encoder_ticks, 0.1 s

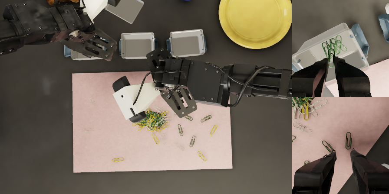R joints -11 25 7 -1 61 -38, 84 -51 40, -1 -3 -100, 89 46 -2, 19. L joints 28 14 23 0 54 -36, 175 147 39, -1 2 -100, -43 -90 -1, 7. Camera 3 -3 862, 7 2 -100, 0 -100 -2
1927,2336,2127,2039,2742,1612,19,2363,2212,2308,2053,2666,1639,7

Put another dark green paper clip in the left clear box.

1927,2324,2130,2040,2739,1610,18,2364,2209,2303,2053,2665,1638,4
